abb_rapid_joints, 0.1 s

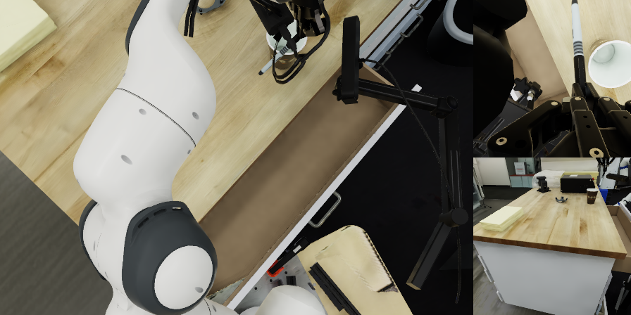R joints 38 46 -95 -96 39 90 33, 488 -320 435, -10 -5 -99, 99 -5 -10, 10. Camera 139 -9 1207, 23 -11 -97, -44 -90 0
MoveAbsJ [37.9,46.0,-94.6,-95.5,38.7,90.2,33.0], vmax, fine, tool0;
g_MoveTo 9.8;

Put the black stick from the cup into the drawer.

MoveAbsJ [43.0,43.4,-98.1,-100.2,37.5,87.7,30.1], vmax, fine, tool0;
g_MoveTo 0.1;
